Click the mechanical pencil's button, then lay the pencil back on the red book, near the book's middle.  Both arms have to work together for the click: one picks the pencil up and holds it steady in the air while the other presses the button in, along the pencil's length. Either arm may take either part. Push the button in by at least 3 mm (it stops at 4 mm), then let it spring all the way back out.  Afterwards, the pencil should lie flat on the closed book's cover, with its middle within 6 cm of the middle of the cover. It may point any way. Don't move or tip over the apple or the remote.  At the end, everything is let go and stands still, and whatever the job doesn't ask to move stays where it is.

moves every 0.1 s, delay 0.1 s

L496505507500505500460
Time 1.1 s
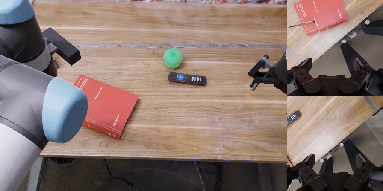C560 R572644330500600503574502433085 L445648328499600498574499433085

L493509515500510500460
L485520531500521500460
L480527541500528500467
L475535549500534499483
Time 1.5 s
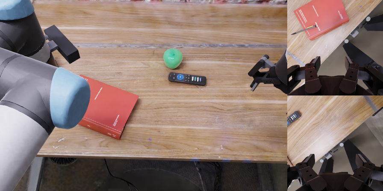C560 R572644330500600503574502433085 L442652336499600498562500421047

L474537550500536499492
L474541549500537499500
L475542548500537500500
L477546546500536500500
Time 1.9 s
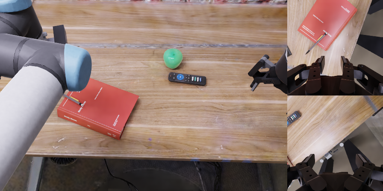C560 R572644330500600503574502433085 L433665354499600499520500402034

L478548545500536500500
L481551538500535499500
L483553532500534499500
L488549521499529499500
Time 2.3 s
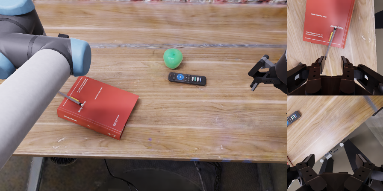C560 R572644330500600503574502433085 L426683370500600500475500403034

L492544513499524500500
L497530504499514500500
L498521500500506500500
L499510498
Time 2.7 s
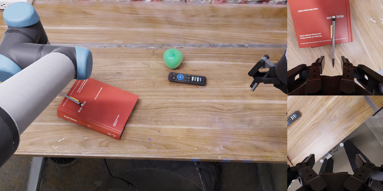C560 R572644330500600503574502433085 L424697376500600500450500413034

L499506498
L500503497
L500503497
L500502498
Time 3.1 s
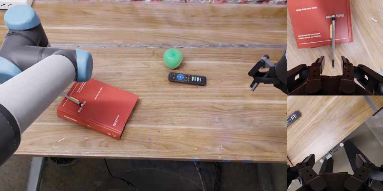C560 R572644330500600503574502433085 L423698375500600500450500414034

hold
hold
hold
L500506500500500500487
L500512500500500500487
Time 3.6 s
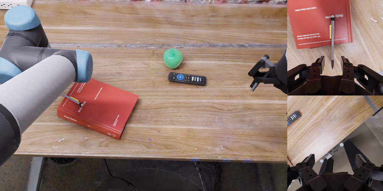C560 R572644330500600503574502433085 L423699375500600500450500414034

L501520501500500500488
L501524501
L501524500
L501522500
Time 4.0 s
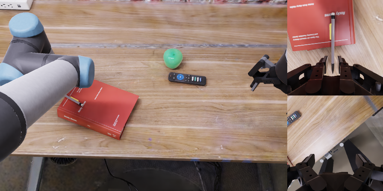C560 R572644330500600503574502433085 L424706375500600500450500414021

L501515500
L501510500
L501504500
L501502500
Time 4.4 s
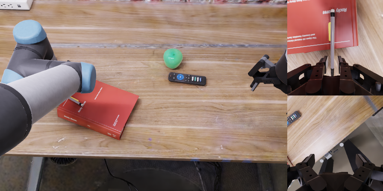C560 R572644330500600503574502433085 L424711375500600500450500414021

hold
hold
hold
R493501502500500502460 L500500500500500500479
R486502504501500503460 L500500500500500500479
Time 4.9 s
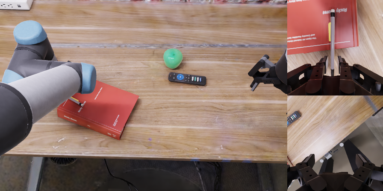C560 R571644330500600503574502433084 L424711375500600500450500414020

R468504509502500507460 L500500500500500500480
R455506512503500510460 L500500500500500500494
R441509516504499513460 L500500500500500500493
R435510517505499514460 L500500500500500500493
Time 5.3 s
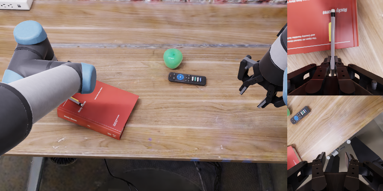C560 R559645334491599506574511433035 L424711375500600500450500414007

R430511519505499515472 L500496500
R429512519504500516486 L500493500
R429513519504500516500 L503484500497499496493
R430513518504500516500 L505477500495498492493
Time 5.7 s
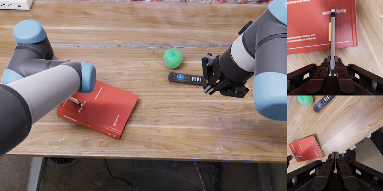C560 R534649342472595513570529435001 L424710375501600499450500413007

R430513518505499515500 L509472499493496485493
R430514519505499515499 L512472498492495482493
R431515518505499515499 L516474497491494480493
R432516518504499516499 L519476497491494480493
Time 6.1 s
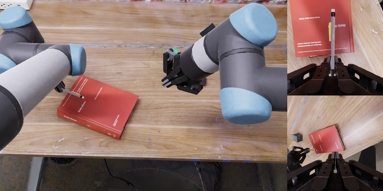C560 R509653349454587519564547439001 L428701374519598490454500411007

R435517517503499515499 L521480496491495480493
R438517516503500514499 L523482496491495480493
R447517513503500512499 L522486496492495481493
R453517511503500511499 L522488496493495482493
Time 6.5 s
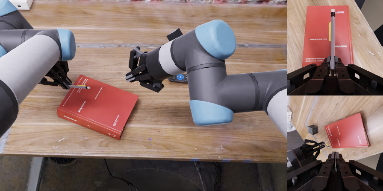C560 R485659356439576523554561442001 L436694372544588480460499408007

R464517509502499508499 L518491497495496485493
R472515507501500506499 L515492497496497487493
R484511504501500504499 L509495499498497492493
R490507502 L505497499498498495493
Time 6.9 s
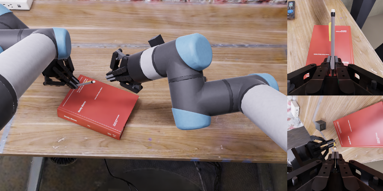C560 R473664360432568526547568444001 L443691370561576477465500406007

R496504500
R497503499
L498499501
L498499501
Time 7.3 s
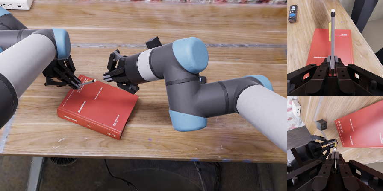C560 R471665360431567526546569445001 L444691370563574476466499406007

hold
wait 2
R497503501
R494505502
R492506502
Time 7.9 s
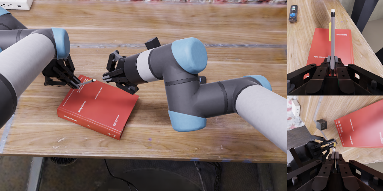C560 R471666360431567526546569445001 L444691370563574477466499406007

R492506502
R492506503
R492506504
R492505503
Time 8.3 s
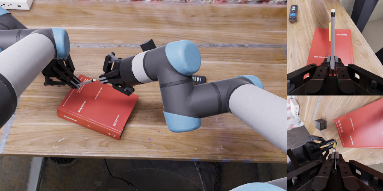C560 R468669361431567526546569445001 L444691370563574477466499406007

R491505503
R491505503
R492506504
R493506503
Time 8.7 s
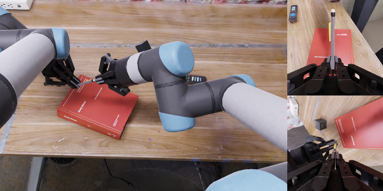C560 R465671362431567526546569445001 L444691370563574477466499406007

R494505503
R495504503
R496503503
R496502502
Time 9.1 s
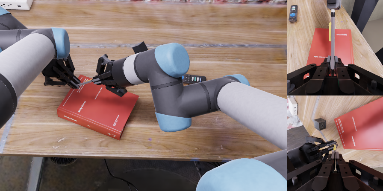C560 R463673363431567526546569445001 L444691370563574477466499406007

R496502502
R497502502
R497502502
R500500500
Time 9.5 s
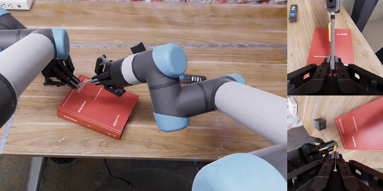C560 R461674363430567526546569445001 L444691370563574477466499406007

R500500500 L502499500
L503499500
L502499500
L502499500
L502499500
R505496499 L502499500
R509492497 L502499500
R519485493 L502499500
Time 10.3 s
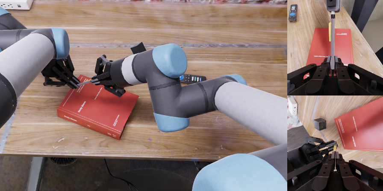C560 R462673363431567526546569445001 L444691370563574477466499406007

R526481490
R534480488 L504501499502500504493
R535482488 L507503499503500508493
R537485487 L513507497506500516493
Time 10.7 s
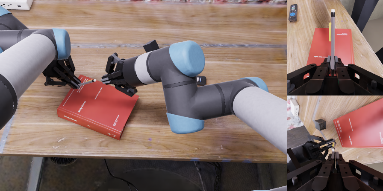C560 R472667359431567526546569445001 L445691370561576478466500406007

R538487487 L517511496508500522493
R538491486 L517516496509500526493
R536494487 L515519497509500526493
R531496488 L509522498509500526493
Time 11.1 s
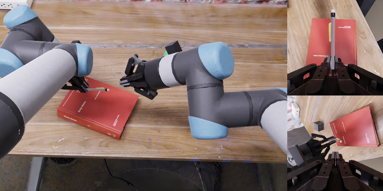C560 R485663355431567526546569445001 L450696369538591486466500406007

R527497490 L506524498510500526493
R518499493 L501523499509500524493
R512500496 L500522500507500521493
R504500498 L499517500504500512493
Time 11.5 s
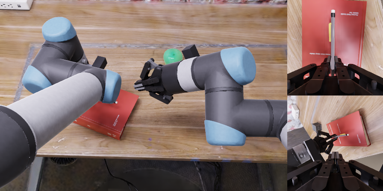C560 R494662351431567526546569445001 L453704368508600497466500406007

R502499499 L499515500502500505493
L499510499
L499507500
L499504499
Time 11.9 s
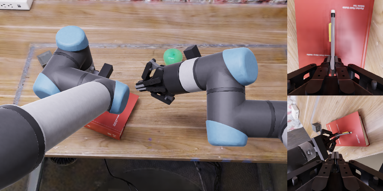C560 R495662351431567526546569445001 L453709369500600500466500406007

L499503499
L499502499
hold
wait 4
R500501500500500500540 L500500500500500500540
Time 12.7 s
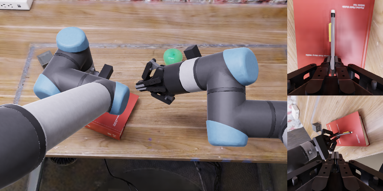C560 R495662351431567526546569445001 L453710368500600500466500406007

R500501500500500500540 L500499500500500500540
R500500500500500500540 L500498500500500500540
R500500500500500500540 L500498500500500500540
R500500500500500500540 L500491501500500500540
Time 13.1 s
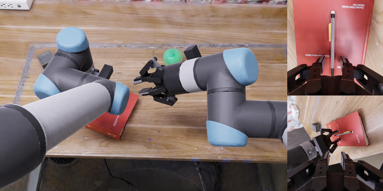C560 R495662351431567526546569445032 L452710368500600500466500406039

R500500500500500500540 L500485501500500500539
R500500500500500500536 L498469502500500500527
R500500500500500500524 L496459503500500500514
R500500500500500500513 L492448505
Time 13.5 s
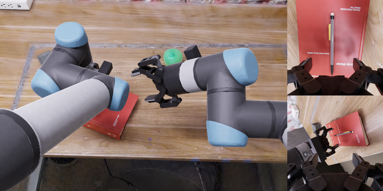C560 R495662351431567526546569445078 L452703368500600499466499406084

L489447506
L487453506
L488461505
L491475504
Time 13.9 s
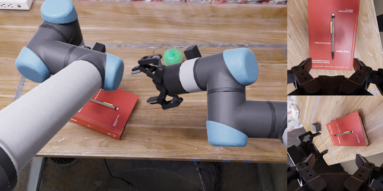C560 R495662351431567526546569445085 L449687370500600499466499406085

L494483503
L497492502
L498495501
L498497501
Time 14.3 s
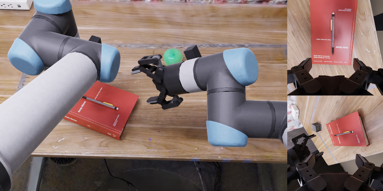C560 R495662351431567526546569445085 L447682370500600499466499406085

L499497501
L499497501
L499497501
L499498500
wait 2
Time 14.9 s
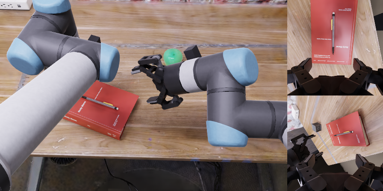C560 R495662351431567526546569445085 L447681371500600499466499406085

hold
hold
hold
hold
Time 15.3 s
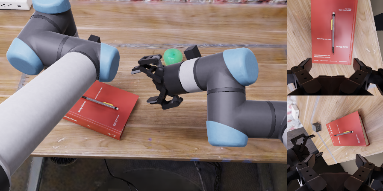C560 R495662351431567526546569445085 L447681371500600499466499406085

hold
hold
hold
hold
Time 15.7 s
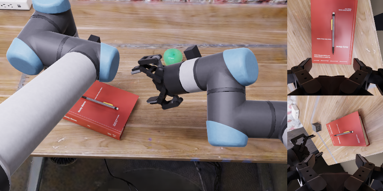C560 R495662351431567526546569445085 L447681371500600499466499406085

hold
hold
hold
hold
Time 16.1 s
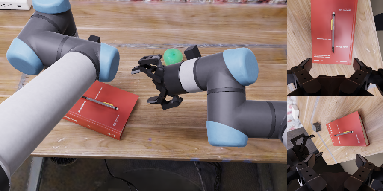C560 R495662351431567526546569445085 L447681371500600499466499406085

done
